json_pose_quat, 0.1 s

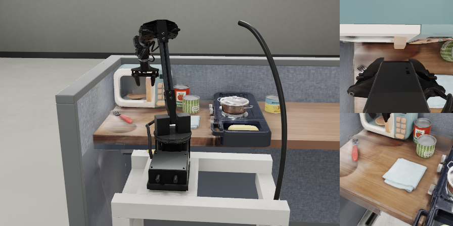R 425 133 115, 30 1 -95, 3 -100 0, 40. Camera -938 -78 473, 94 9 -33, 9 -100 -1
{"arm": {"position": [0.425, 0.133, 0.115], "rotation": [0.003, -0.988, -0.013, -0.151], "gripper": 0.040}}

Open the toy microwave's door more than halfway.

{"arm": {"position": [0.435, 0.125, 0.111], "rotation": [0.001, -0.988, -0.006, -0.154]}}
